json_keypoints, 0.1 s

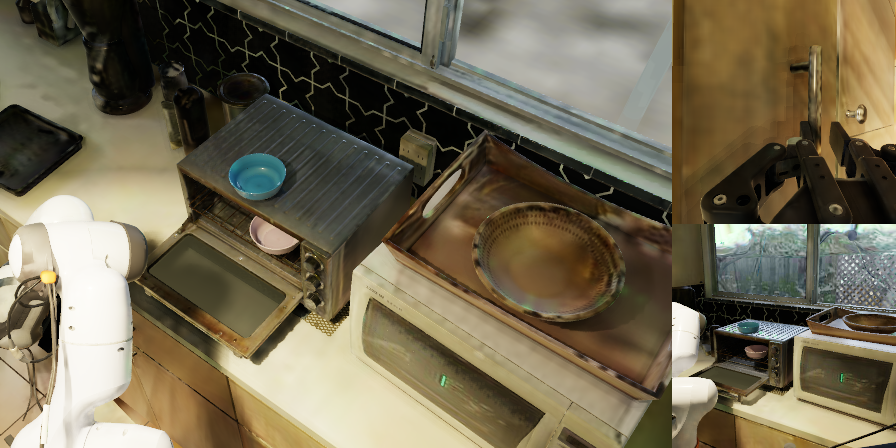R 242 459 111, 61 -29 -74, -79 -9 -61, 24. Camera -81 -605 1579, 48 45 -75, 68 -73 0
{"arm": {"points": [169.4, 493.2, 199.6, 259.5, 460.7, 124.1, 225.2, 456.9, 97.4]}}

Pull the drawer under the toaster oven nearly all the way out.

{"arm": {"points": [176.8, 496.1, 194.9, 267.5, 464.9, 119.5, 233.0, 461.1, 92.5]}}
